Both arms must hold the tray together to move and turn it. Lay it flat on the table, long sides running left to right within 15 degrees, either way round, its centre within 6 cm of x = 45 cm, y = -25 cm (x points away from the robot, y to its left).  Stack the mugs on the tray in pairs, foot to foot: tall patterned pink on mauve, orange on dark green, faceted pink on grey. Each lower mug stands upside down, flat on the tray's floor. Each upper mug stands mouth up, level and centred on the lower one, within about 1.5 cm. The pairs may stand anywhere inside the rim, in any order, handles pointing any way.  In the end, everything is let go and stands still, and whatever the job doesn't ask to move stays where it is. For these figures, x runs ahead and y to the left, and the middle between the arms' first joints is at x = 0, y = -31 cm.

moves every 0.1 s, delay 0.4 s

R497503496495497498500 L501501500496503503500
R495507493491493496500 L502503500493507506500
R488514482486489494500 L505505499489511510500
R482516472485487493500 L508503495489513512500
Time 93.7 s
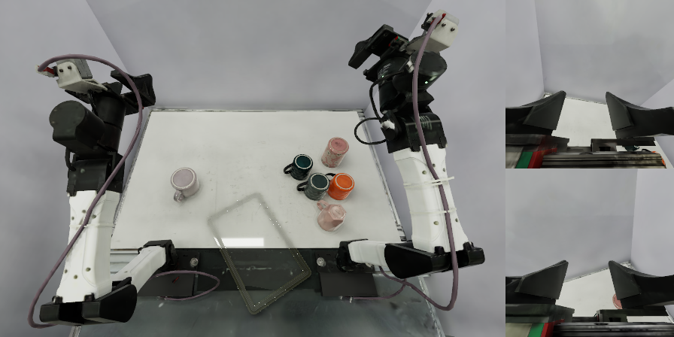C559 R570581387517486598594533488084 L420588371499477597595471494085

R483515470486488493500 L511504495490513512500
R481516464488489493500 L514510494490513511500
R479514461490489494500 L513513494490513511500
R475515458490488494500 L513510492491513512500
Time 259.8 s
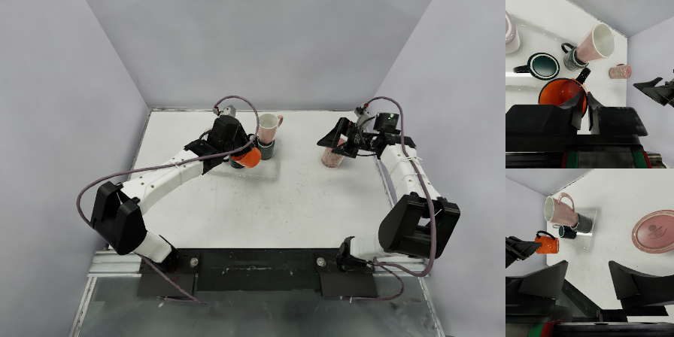C559 R562665375446558561578562511085 L491665376537558573585448498007

R527528503491501483500 L490511504499499522493
R527528505492501482500 L491512504498499523493
R524529503492501482500 L490512502498499524493
R522529503492501482500 L490511503498499524493
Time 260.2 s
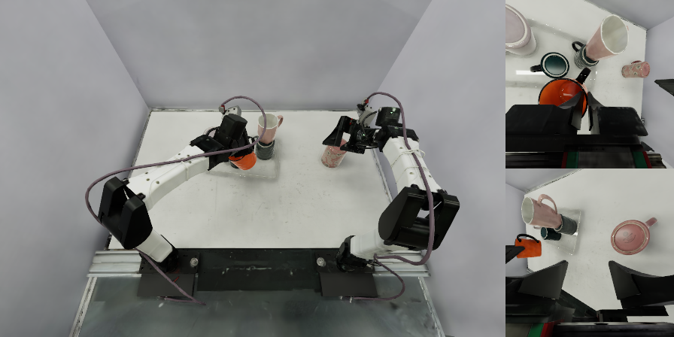C559 R570668380458566562588546510085 L490666376526565572593464499007

R520529503493501483500 L490511502498499522493
R516528503493500484500 L489511501498499521493
R512525503494499485500 L489510501498498519493
R509524504495499486500 L490509502499498518493
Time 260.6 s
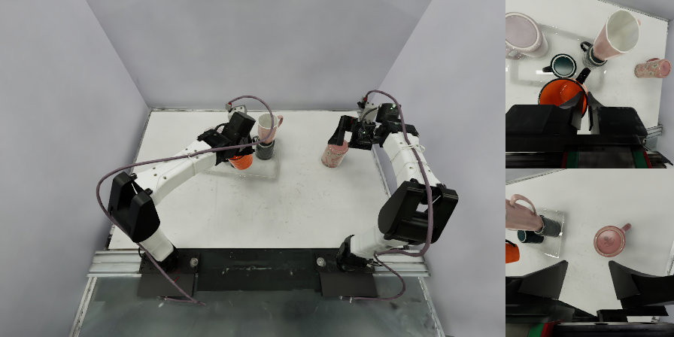C559 R578671383472572563595530507085 L489668377516569571598479499007

R507522503495499489500 L491508501499499515493
R506524502495499489500 L491507501499499513493
R505527500495499488500 L491507501499499511493
R504530499494499487500 L492506502500499510493
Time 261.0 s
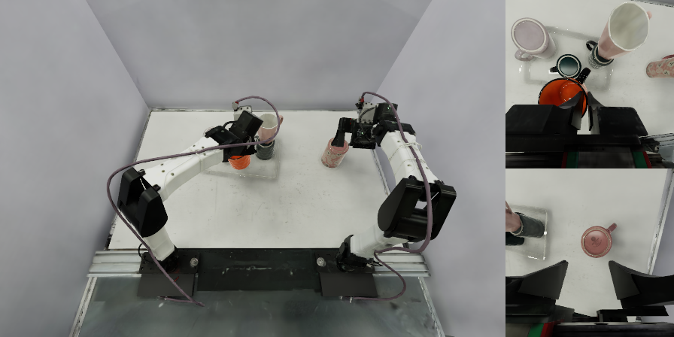C559 R582674385483576563598517506085 L489669377508571570599489500007

R503531496493499490500 L493506502500499509493
R502530493492500493500 L494506502500499508493
R502528492492500496500 L495504501500499506493
R501527492492500497500 L497501500500500503493
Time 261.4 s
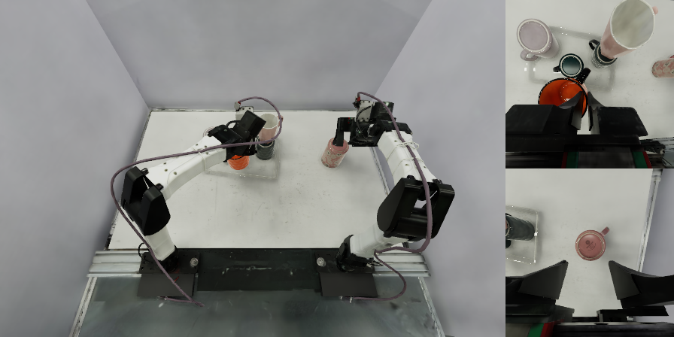C559 R584674387492575565600506506085 L488669376505572570600494500007

R499526491492499498500 L498499500
R498526491492498499500
R497524491492498499500
R498518494494499500500
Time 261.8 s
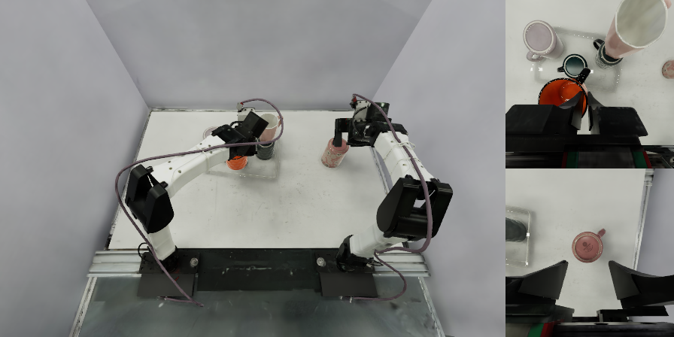C559 R585675388496575566600501505085 L487671377499572569600501500007

R499509496496500500500
R500502497
R500499498
R500499498
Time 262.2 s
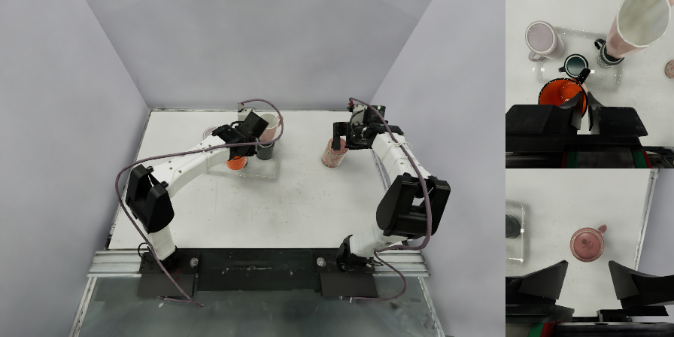C559 R584681386496579561600500506085 L486671377499572569600501500007

R499499498
hold
hold
R500498501
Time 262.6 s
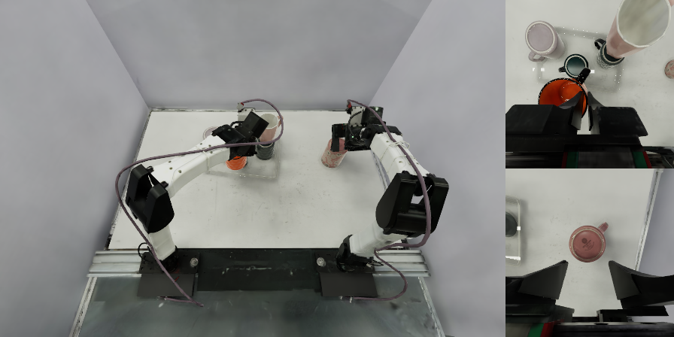C559 R584681386496580560600500506085 L486671377499572569600501500007

R500497501
R500497502
R500497502
R500508502 L501499505
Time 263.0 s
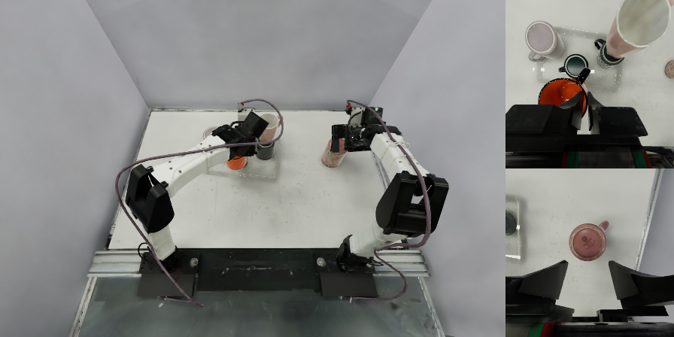C559 R584682385496580559600500506085 L486671377499572569600501500007

R499519502 L501499510
R499532502 L502499519
R499544502 L502500527
R499544503 L501506536
R500537506 L501513537497501502493
R501522508505500500500 L502515527496501503493
R501514509505500500500 L502515523496502502493
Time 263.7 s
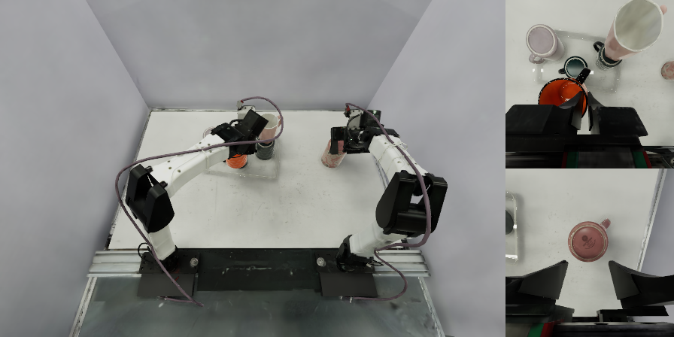C559 R584688384496581558600501507085 L487667380501570571600499500007

R501511508505500500500 L502514517496503502493
R501512506503500500500 L501513516496503502493
R501514505 L500517515496502502493
R501512507 L499519511496501502493
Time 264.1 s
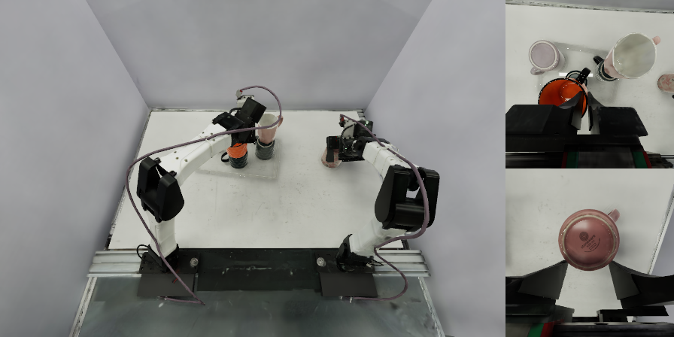C559 R584697384496582558600501507085 L487668391499570571600499502007

R500510508 L500521507496501502493
R500507507 L501519505497501502493
R500503510 L502517504497502501493
R500500513503500500500 L502516504
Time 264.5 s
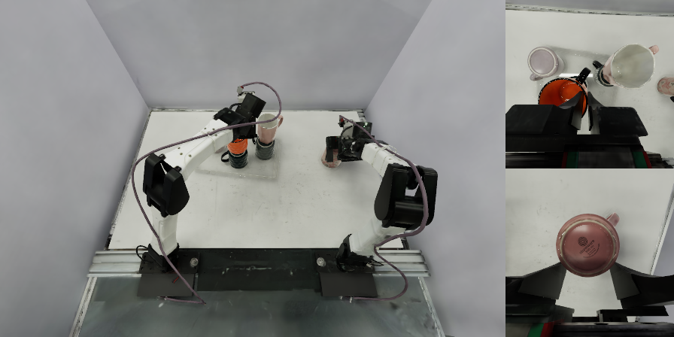C559 R584699385496581559600500507085 L487669395500570571600499501007

R500499516504501500500 L502518504
R500497516504501500500 L501518505
R500495514505501500500 L501518504
R501494512505501500500 L500518503
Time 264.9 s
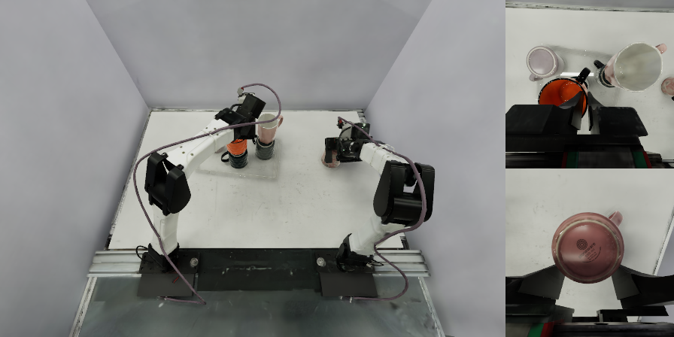C559 R584702385495582557600501507085 L487671395500571570600500500007

R501494511504501500500 L500519502497500502493
R501495510504501500500 L500519502497500502493
R501495510504501500500 L500518502497500502493
R501496508503501500500 L500514500
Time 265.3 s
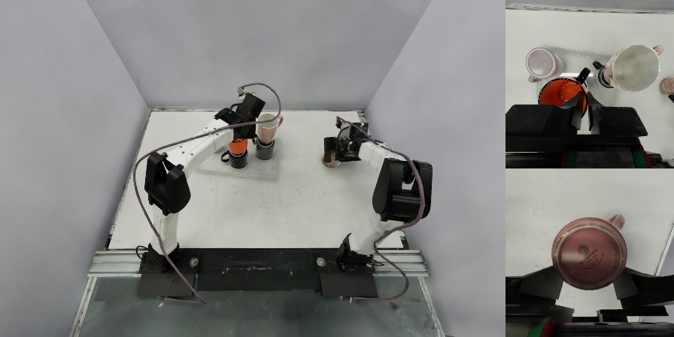C559 R583703387495582557600501507085 L487671396500571571600499500007

R501497506 L499507499
R500498504
L500496500
L500496500
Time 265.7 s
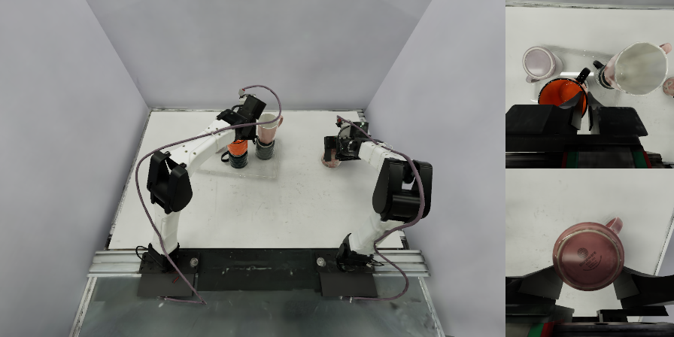C559 R583702388495581559600500507085 L487675396499573569600501500007

L500496500
L500496500
L500497500
L500497500
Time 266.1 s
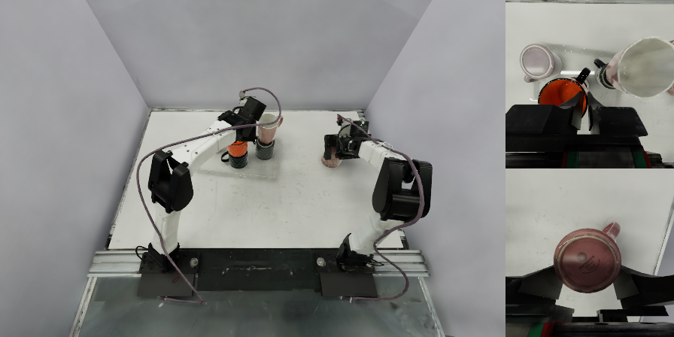C559 R583701390496580560600500507085 L487676396499573568600502500007

L500497500
L500497500
L500497500
L500498501
L500498502
L500500502
L500501502
L500501502
L500502502
R500501499500500500480 L500502501501500499529
R500501499500500500480 L500503501500500499529
R500500499500500500482 L500503500500500500525
R500501499500500500482 L497506497
R500501499500500500482 L497507496
L497507496
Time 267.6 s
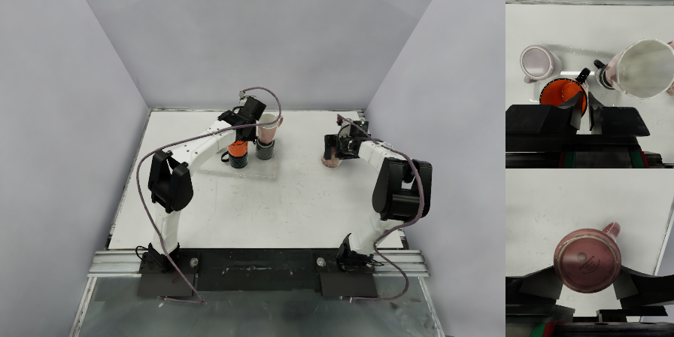C559 R583701390496580560600500506083 L488675398500571570600500499033

L497505496
L498504497
L498502497
L499501498
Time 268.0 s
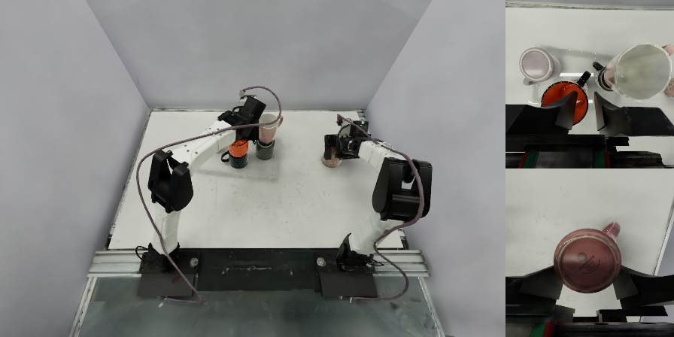C559 R583701390496580560600500506083 L488676398500571570600500499035

L499501498
L499500498
hold
hold
